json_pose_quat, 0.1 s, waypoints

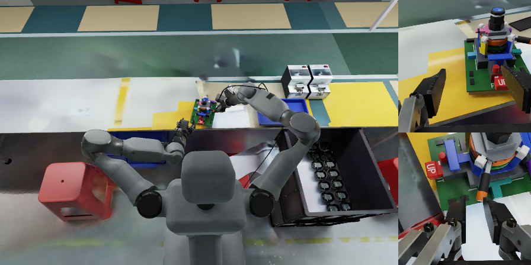R 602 -92 128, 21 45 -87, 90 -44 -1, 22. L 521 77 150, 87 -20 -44, -23 -97 0, 60. Camera -160 26 1257, 47 -1 -88, -2 -100 0
{"right": {"position": [0.602, -0.092, 0.128], "rotation": [0.141, -0.820, -0.512, -0.216], "gripper": 0.022}, "left": {"position": [0.521, 0.077, 0.150], "rotation": [0.060, 0.844, -0.098, 0.525], "gripper": 0.060}}

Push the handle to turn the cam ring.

{"right": {"position": [0.602, -0.107, 0.145], "rotation": [0.135, -0.822, -0.508, -0.220]}, "left": {"position": [0.521, 0.076, 0.150], "rotation": [0.059, 0.844, -0.096, 0.525]}}
